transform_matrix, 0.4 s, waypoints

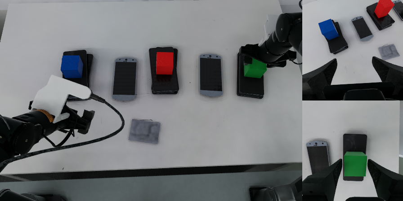R 386 -317 72, 20 -4 -98, -15 -99 1, 67. L 230 196 118, 52 -21 -83, -38 -93 0, 93. Camera -13 11 728, 40 -2 -92, -2 -100 1
right matrix: 0.968 -0.147 0.205 0.386 -0.142 -0.989 -0.038 -0.317 0.208 0.007 -0.978 0.072; gripper: 0.067
left matrix: 0.765 -0.377 0.522 0.230 -0.314 -0.926 -0.209 0.196 0.562 -0.004 -0.827 0.118; gripper: 0.093

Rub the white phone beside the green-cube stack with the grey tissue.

right matrix: 0.968 -0.156 0.194 0.364 -0.154 -0.988 -0.030 -0.273 0.196 -0.001 -0.981 0.116; gripper: 0.093
left matrix: 0.764 -0.378 0.523 0.230 -0.315 -0.926 -0.209 0.196 0.563 -0.005 -0.827 0.118; gripper: 0.094
